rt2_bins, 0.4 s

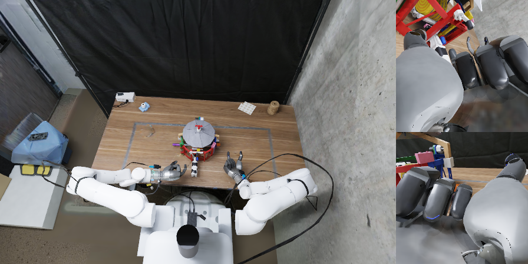R 483 -224 122, 88 12 45, -24 -72 65, 83, tips -84 -117 230, -81 -216 229, -31 -138 134, -12 -143 127, 7 -146 125. L 385 116 134, 92 -34 -18, -34 -94 1, 49, tips -57 142 221, -56 202 222, -18 147 127, 0 153 117, 17 159 112. Camera -125 -11 1378, 51 2 -86, 5 -100 1

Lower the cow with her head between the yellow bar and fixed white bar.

0 128 128 128 128 128 128 29 128 128 128 128 128 128 128 128 128 128 128 128 128 128 128 132 156 134 128 127 107 114 128 128 128 128 128 128 128 128 128 128 128 128 128 128 128
